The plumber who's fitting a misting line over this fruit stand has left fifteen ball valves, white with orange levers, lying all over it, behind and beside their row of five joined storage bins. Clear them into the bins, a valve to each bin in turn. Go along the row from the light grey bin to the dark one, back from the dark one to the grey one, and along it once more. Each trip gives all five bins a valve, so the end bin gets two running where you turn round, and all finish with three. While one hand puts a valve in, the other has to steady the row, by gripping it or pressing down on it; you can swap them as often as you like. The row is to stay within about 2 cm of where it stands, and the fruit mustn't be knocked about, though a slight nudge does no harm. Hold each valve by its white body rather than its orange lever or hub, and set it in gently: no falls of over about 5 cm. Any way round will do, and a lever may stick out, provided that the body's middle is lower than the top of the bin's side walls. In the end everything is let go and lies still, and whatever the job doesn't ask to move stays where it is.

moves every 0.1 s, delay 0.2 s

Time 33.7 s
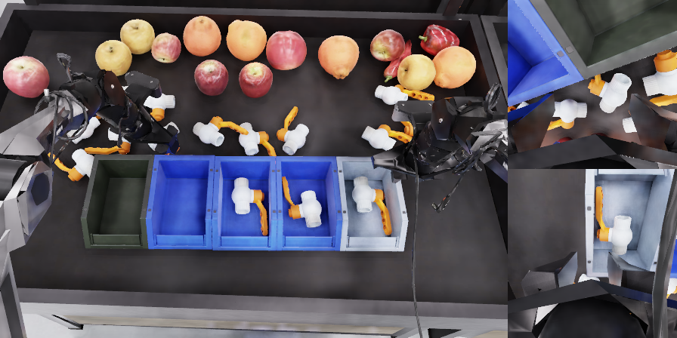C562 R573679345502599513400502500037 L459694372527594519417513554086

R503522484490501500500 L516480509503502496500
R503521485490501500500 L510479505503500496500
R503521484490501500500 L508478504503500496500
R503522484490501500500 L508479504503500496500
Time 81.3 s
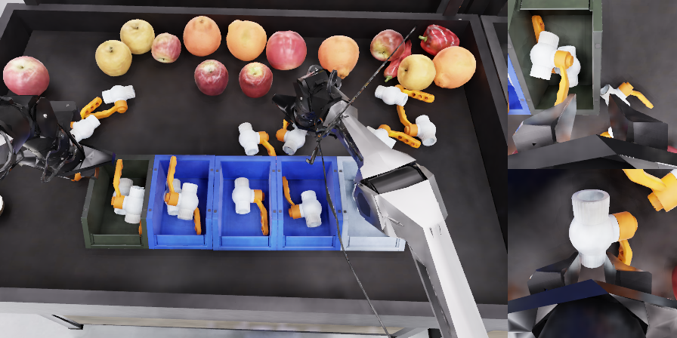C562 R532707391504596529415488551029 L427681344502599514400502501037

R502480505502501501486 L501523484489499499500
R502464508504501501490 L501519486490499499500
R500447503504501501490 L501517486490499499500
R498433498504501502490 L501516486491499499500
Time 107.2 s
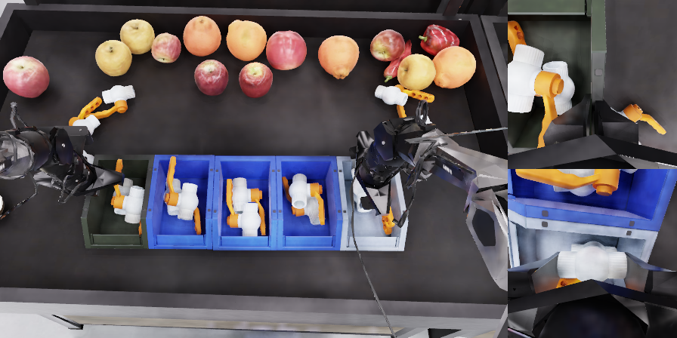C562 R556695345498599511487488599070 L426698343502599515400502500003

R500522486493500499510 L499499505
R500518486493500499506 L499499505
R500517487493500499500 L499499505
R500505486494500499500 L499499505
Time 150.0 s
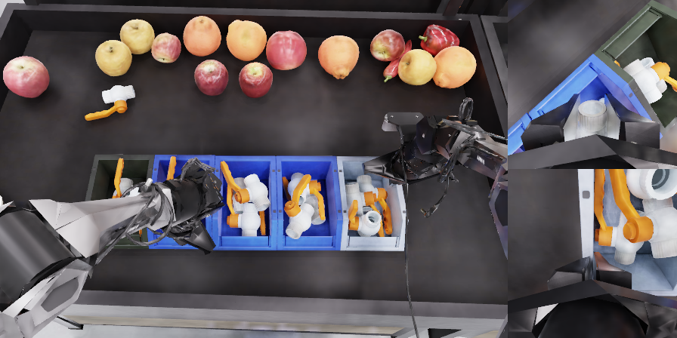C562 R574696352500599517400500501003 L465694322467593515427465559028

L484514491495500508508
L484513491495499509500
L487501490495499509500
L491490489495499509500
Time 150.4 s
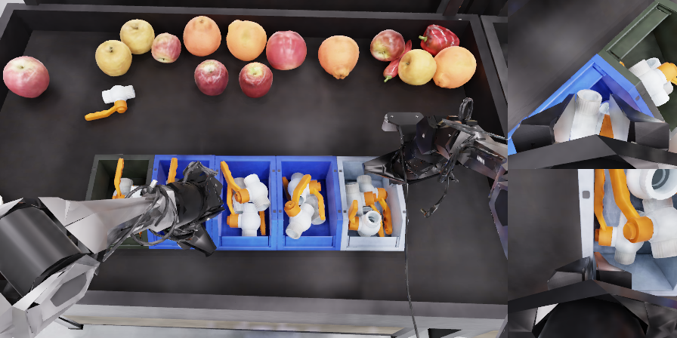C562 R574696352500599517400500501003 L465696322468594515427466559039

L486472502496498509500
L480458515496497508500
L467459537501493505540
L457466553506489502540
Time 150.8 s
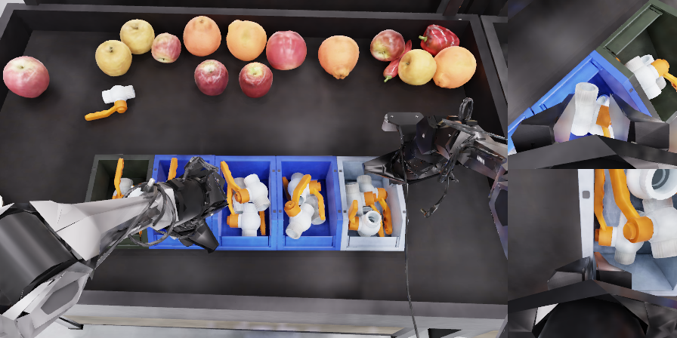C562 R574696352500599517400500501003 L466687325468593516426465558039

L451486565511484498532
L450502572514482496512
L452516576518480492500
L456524579520479489500
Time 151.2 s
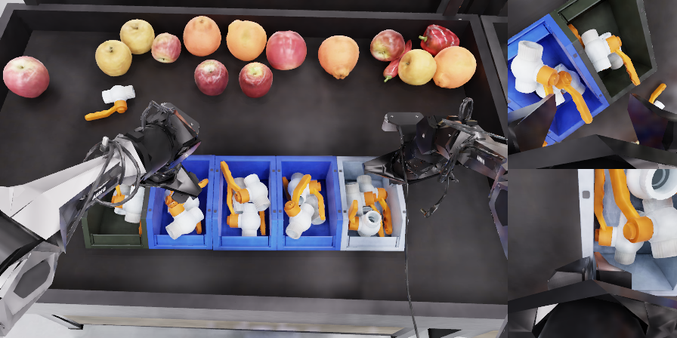C562 R574696352500599517400500501003 L455676345472593524415465539086

L458525580521479485500
L459523581521479483500
L459520582521480482500
L460517583520481481500
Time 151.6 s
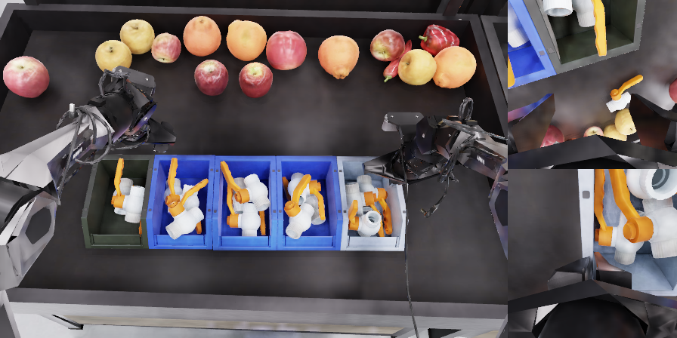C562 R574696352500599517400500501003 L442683372480589540403476507086

L461514581518484483500
L462511579517486485500
L469507562512491490500
L476503547509495494500
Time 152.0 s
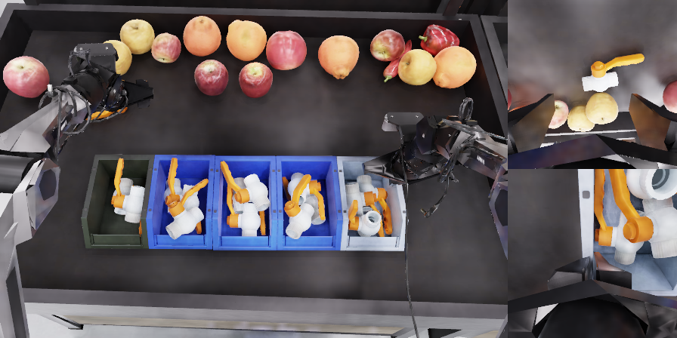C562 R574696352500599517400500501003 L430689399487583554402497481086

L487500527505498498500
L494497514503500500500
L497495507
L498493506503501501500
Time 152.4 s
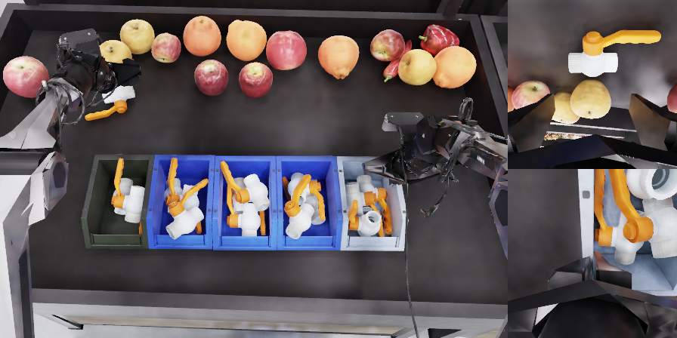C562 R574696352500599517400500501003 L425692409489581557403504476086

L497493506503501501500
L497493506503501501500
L497493506503501501500
L497493506503501501500
L497493506503501501500
L497494505503501501500
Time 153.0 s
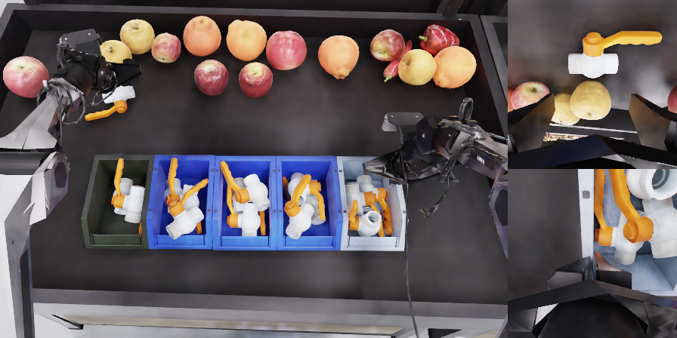C562 R574696352500599517400500501003 L425692410489581557403504476086

L498495504
L499496503
L500497503
L500496503
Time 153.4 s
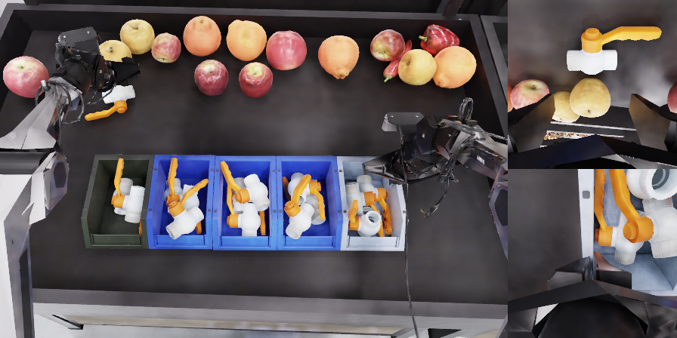C562 R574696352500599517400500501003 L424691410489581558403504476086

L500496503
L500497503
L500497503
L500497503
L500497503
L500497503
L500497503
L499498502
L499498501
hold
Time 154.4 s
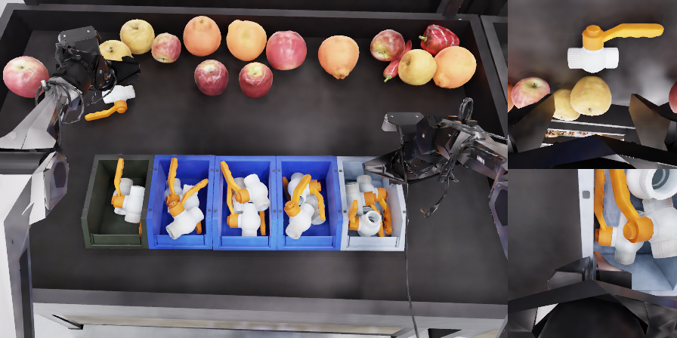C562 R574696352500599517400500501003 L424691411489580559403504477086

hold
L500511499499500500500
L500522498498499499500
L501538500
L501550501497499499500
L499546506
L498536511
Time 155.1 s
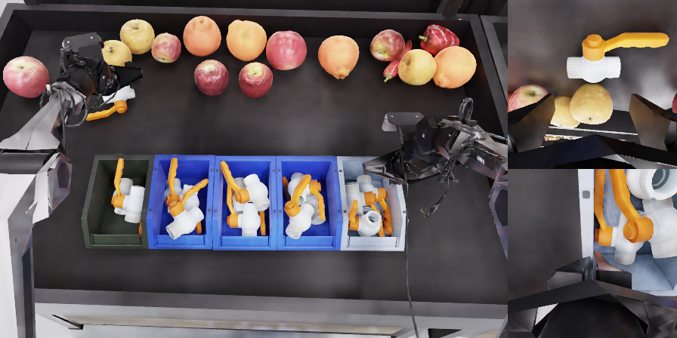C562 R574696352500599517400500501003 L425700411490581558403504477086

L497520513
L497511510
L498506504499499499469
L499503500498499499469
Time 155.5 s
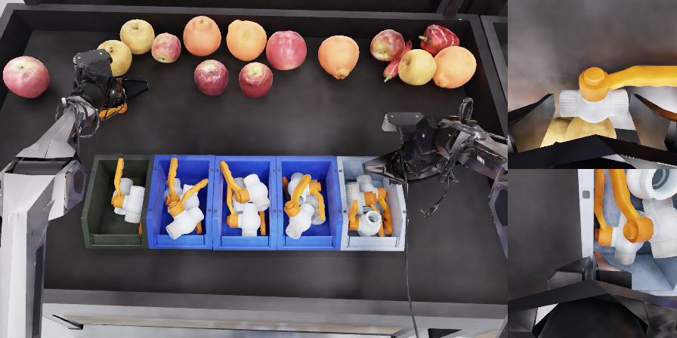C562 R574696352500599517400500501003 L424711415489581558403504476086

L499501498498499499483
L499501497498499500486
L499484500500500500486
L498466502502500500486
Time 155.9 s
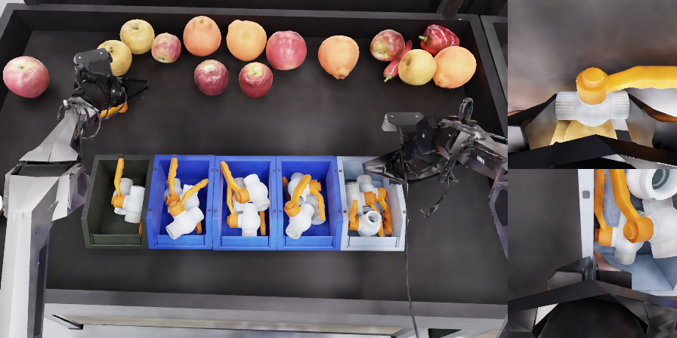C562 R574696352500599517400500501003 L424711415490581558403505476070

L500448498
L502433495
L503438492
L504451489
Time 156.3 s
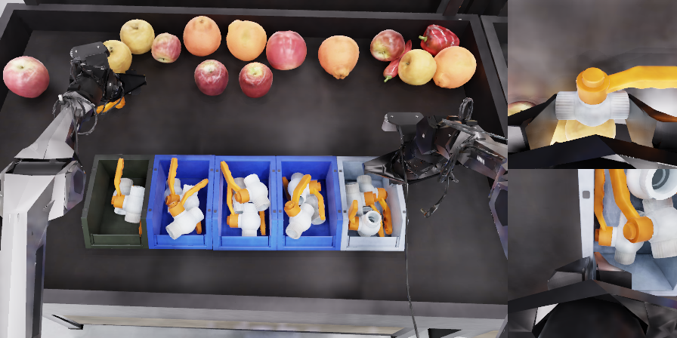C562 R574696352500599517400500501003 L424701415489580558403504476070

L505473491
L505488493
L505495496
L505496497
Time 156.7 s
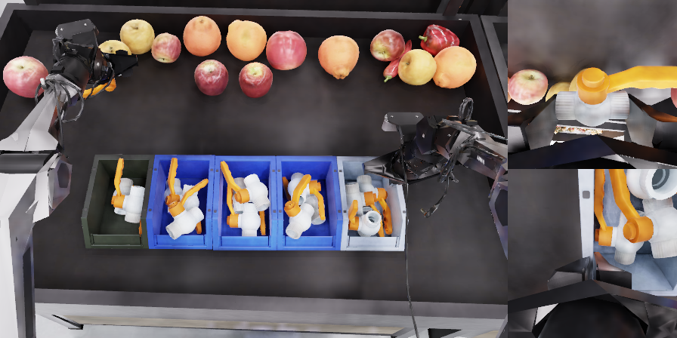C562 R574696352500599517400500501003 L423689414489579560403505476070

L505494498
L505494498
L505493498
L505493498
L505493498
L505493498
L505493498
L505493499
L505492499
L505492499
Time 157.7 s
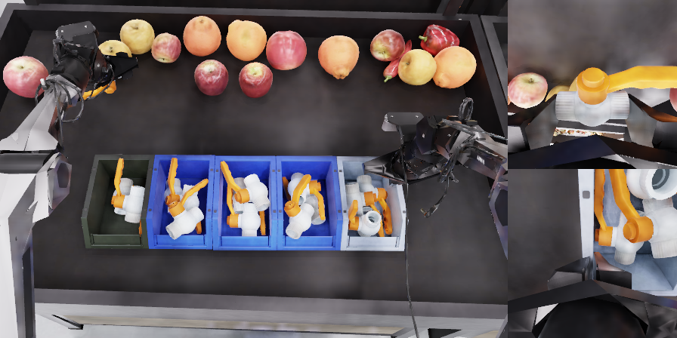C562 R574696352500599517400500501003 L423690413489580559403504476070

L505492499
L505492499
L505492499
L505492499
L505493499
L503495499
L501499499
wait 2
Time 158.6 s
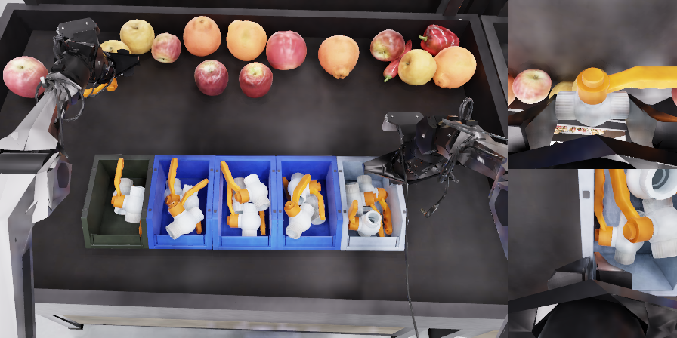C562 R574696352500599517400500501003 L425688413490580560403505477070

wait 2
L501501488497497497490
L502500478496494495490
L505501452491483487490
L509501432488473480490
L511502420485461475490
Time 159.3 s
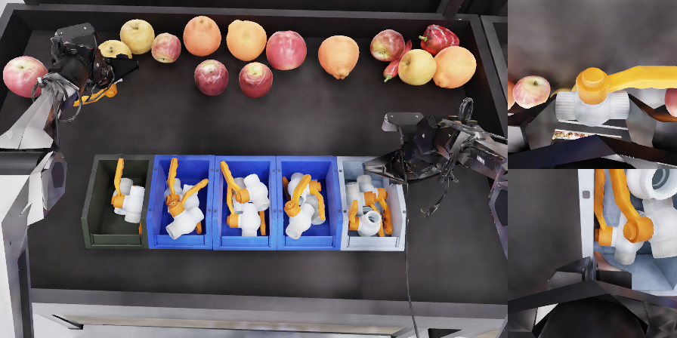C562 R574696352500599517400500501003 L425688405490584553405508469070

L511504416482454474490
L511509414478449475490
L510514411474447478490
L511517406472445482490
